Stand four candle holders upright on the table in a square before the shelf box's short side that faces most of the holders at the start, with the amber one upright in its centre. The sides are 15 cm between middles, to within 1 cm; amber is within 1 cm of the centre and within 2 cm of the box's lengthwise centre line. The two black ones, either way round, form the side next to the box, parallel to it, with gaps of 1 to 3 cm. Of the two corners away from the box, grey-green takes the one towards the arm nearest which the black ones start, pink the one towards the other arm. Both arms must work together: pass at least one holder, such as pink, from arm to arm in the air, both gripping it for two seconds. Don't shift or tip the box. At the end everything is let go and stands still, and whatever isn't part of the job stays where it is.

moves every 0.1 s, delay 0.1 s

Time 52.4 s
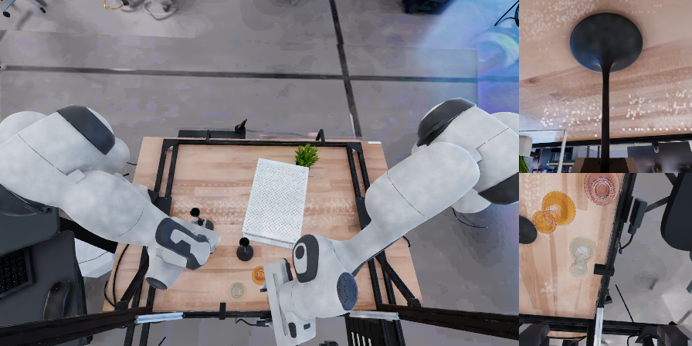C564 R510695242447583487519497402068e605591312 L451735313527555579405500532005e410595302

R543468526506495492500 L499499499500501500495
R543469528506495493500
R543469530507495493500
R538476528507496494500
R538475530507497494500
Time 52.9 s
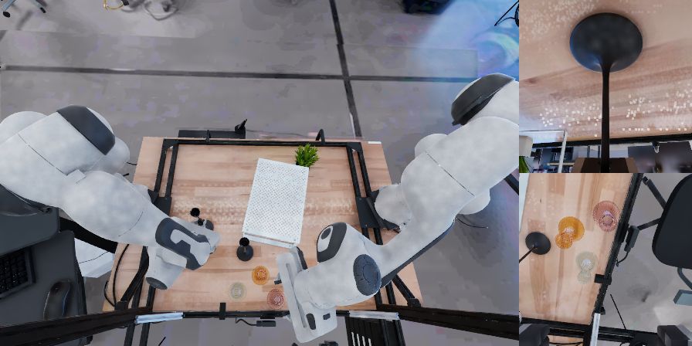C564 R520682248455588485525496403068e619583319 L451735313527555579405500533005e410595302

R539474531506497494500
R538474531506496494500 L499489499
R538473531506496494500 L499479499
R533480526506497495500 L500464500
R529488520505498496500 L500451501501501501495
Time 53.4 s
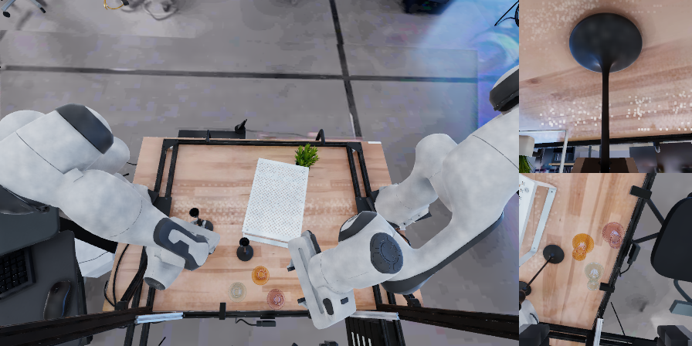C564 R528670255460591485529497404068e634578322 L450734313528555578406501534005e408594303

R524494515505499497500 L500444502501502501495
R521499513504499497500 L500439503501503500495
R518501512504499497500 L499438504501505500495
R517501511504499497500 L499437505501505501495
R515502510504500497500 L497451505501504501495
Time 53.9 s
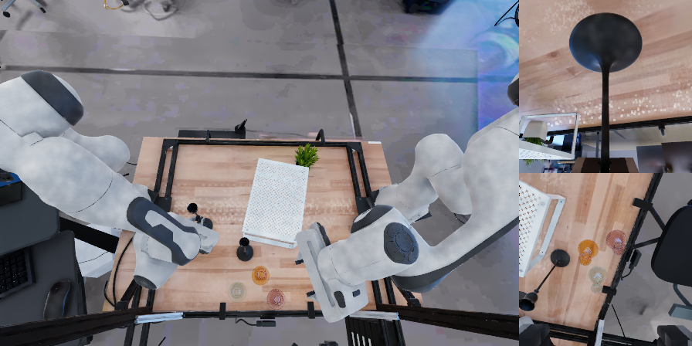C564 R532666259461591486530498405068e642577324 L452718312533555577408501539005e395586315

R515502509504500497500 L500452505501505501495
R515502509503500497500 L503452505502506501495
R515502509503500497500 L506448505502507501495
R514503508503499497500 L505457504502505501495
R514503508504499497500 L510457505501507501495
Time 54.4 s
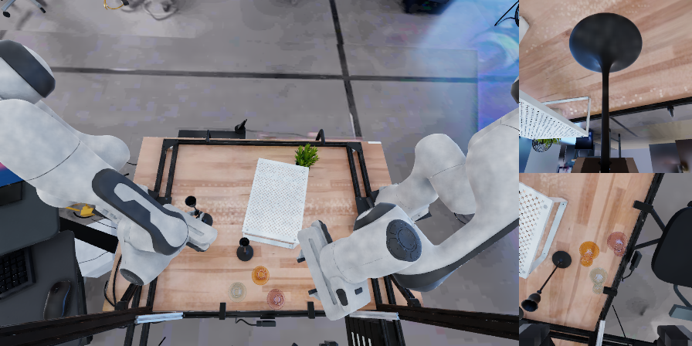C564 R533665260461591486530498405068e644577325 L455703312539555574411501546005e380583328

R513504507504499497500 L516458505502508501495
R513504507503500497500 L522455506502509501495
R513504507503500497500 L518464506502507501495
R513504507503500497500 L525467506501507501495
R511503506503500498500 L532469505501509501495
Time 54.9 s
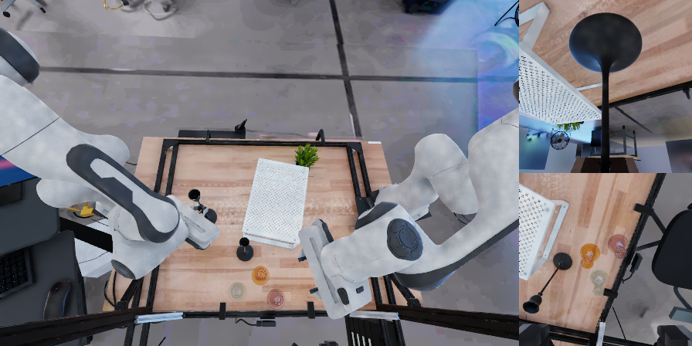C564 R534665260463592487531499405068e645577325 L461690312547555569417501555005e369583336

R507501504 L540469504501510502495
R504500502 L533476503500508502495
L536477500500508502495
L540478497500510502495
L546476495500511502495
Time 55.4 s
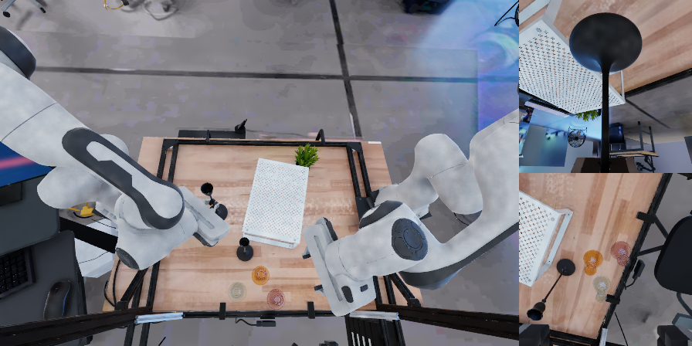C564 R537665262464593489531500405068e647577326 L471681313555554564424501565005e367584339

R498501499 L538481497500508502495
R498501499 L540481493500508502495
R498501499 L542481489500509502495
R498501499 L547479485501510502495
R498501499 L540484489501508502495
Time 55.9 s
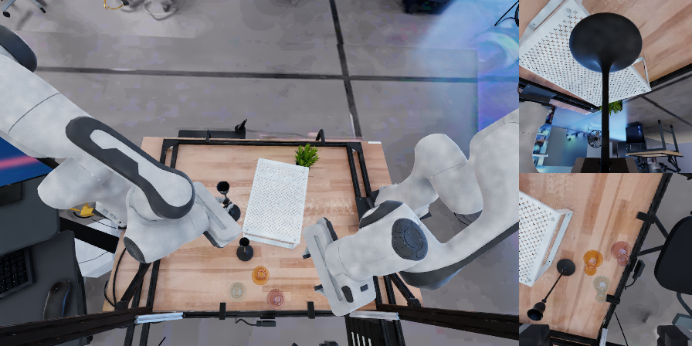C564 R537665262464593489531500405068e647577326 L483674311563554556433502574005e368584339

R498501499 L540483485501508502495
R498501499 L541483481501508502495
R498501499 L545480476501509501495
R498501499 L538484482501507501495
L538484479501507501495
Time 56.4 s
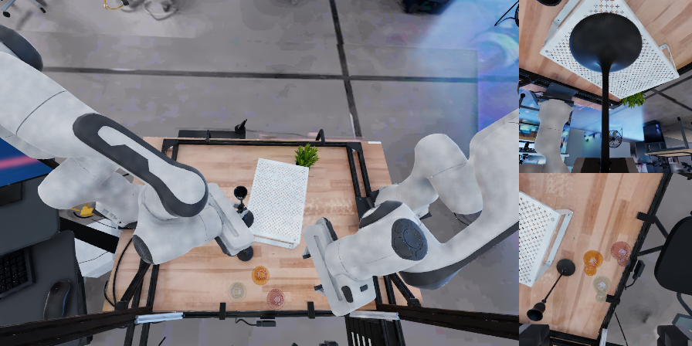C564 R537666262464593489531500405068e647577326 L495668304568555548441502581005e373583336

L539485475502508501495
R498499499 L542482470502509501495
R498499499 L536486476502506501495
R498499499 L536491475501506501495
L535496474501505501495
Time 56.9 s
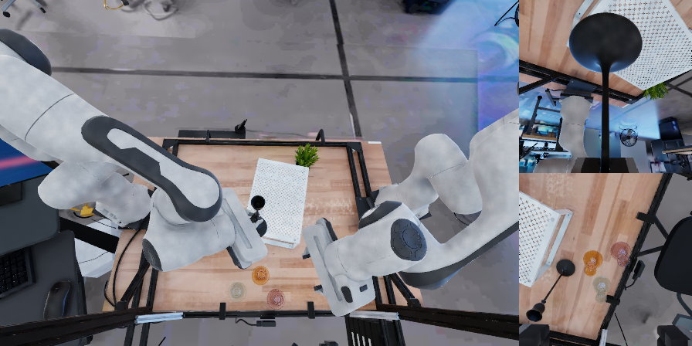C564 R536666262464593489531500405068e647577326 L505663296573554542449501586005e380583332

L532498475501505501495
L528505479501504501495
L524509483501503501495
L520511486502503500495
L517511490
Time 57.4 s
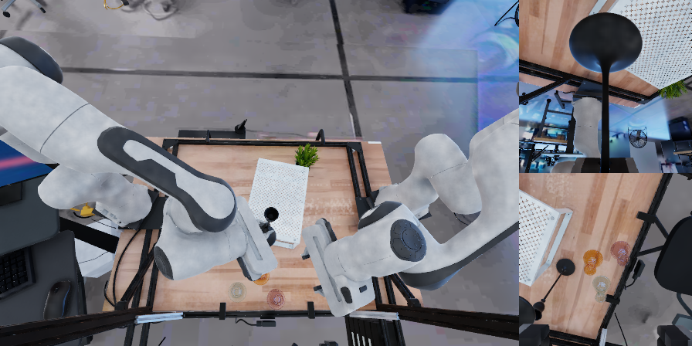C564 R536666262464593489531501405068e646577326 L512664290574555538454500589005e386583327

L514509493
L512508495
L511507496
L511506496499500499495
L511506496
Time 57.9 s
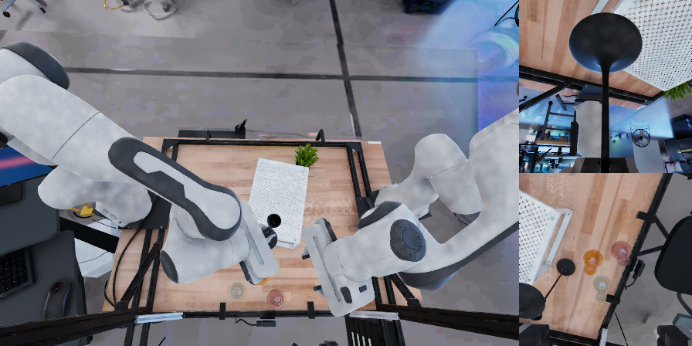C564 R536666262464593489531501405068e646577326 L513669288575555538456498590005e390584325

L510504497
L510501498
L510499498
L510497498
L510497498
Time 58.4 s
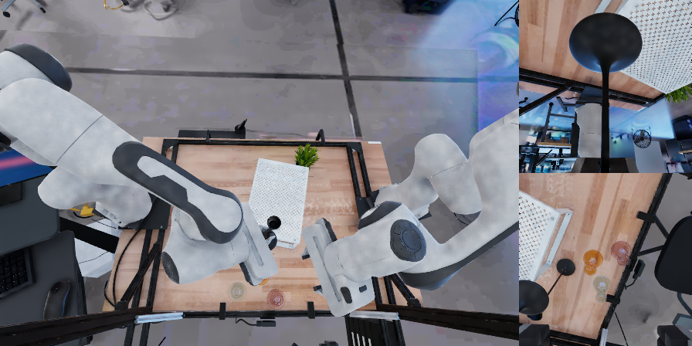C564 R536666262464593489530501405068e646577326 L513671288575555537457498590005e391584324

L510497498
L509498498
L507499498
L504500498
L501500498
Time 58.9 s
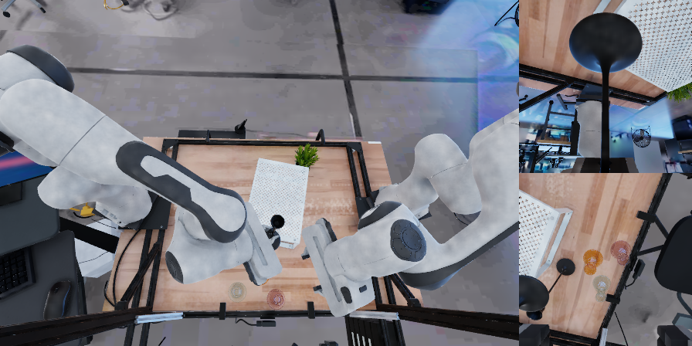C564 R536666262464593489530500405068e646577326 L516670288575555537456499590005e392584323

hold
hold
hold
L499499502
L499499502
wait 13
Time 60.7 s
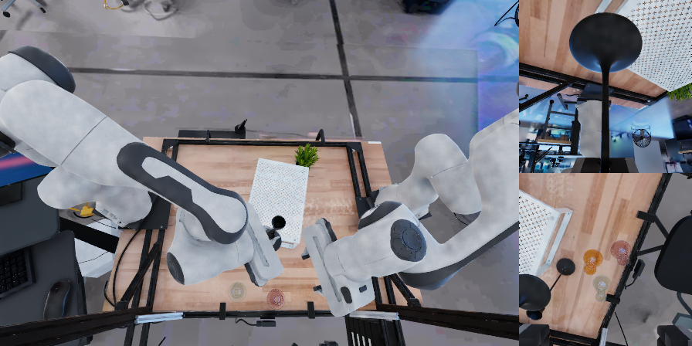C564 R536666262464593489530500405068e647577326 L516670288575555537456500590005e393584323

L498501501
R501491500 L498501501
R501481500
R501461501
R502443502
R503428506
R506420509
R507426518500497496500
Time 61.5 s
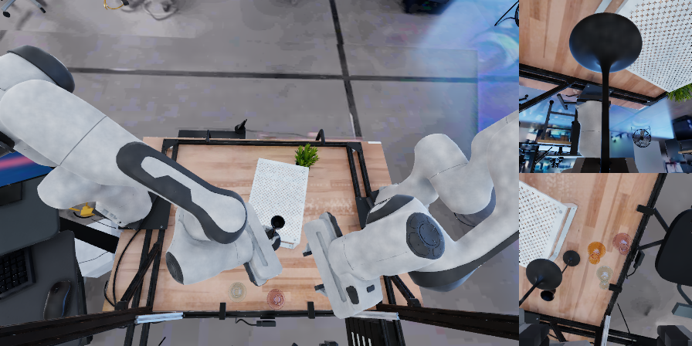C564 R534651262461592490529502404068e651577328 L516670288575555537456500590005e393584323

R508434525500495493500
R507454535502491488500
R506470540503489485500
R505484530502490486500
R498490527502488484500
